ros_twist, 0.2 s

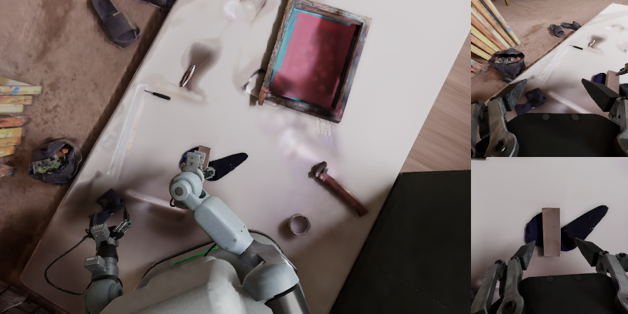R 328 -118 97, 22 -13 -97, -53 -85 0, 80. L 296 207 234, 80 -12 -59, -15 -99 0, 101. Camera 236 -222 1321, 6 -3 -100, -37 -93 0

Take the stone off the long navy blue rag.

right_twist: {linear: {x: 0.031, y: -0.004, z: -0.102}, angular: {x: 0.01, y: -0.01, z: -0.07}}
right_gripper: {position: 0.080}
left_twist: {linear: {x: 0.000, y: 0.000, z: 0.000}, angular: {x: 0.00, y: 0.00, z: 0.00}}
left_gripper: {position: 0.101}
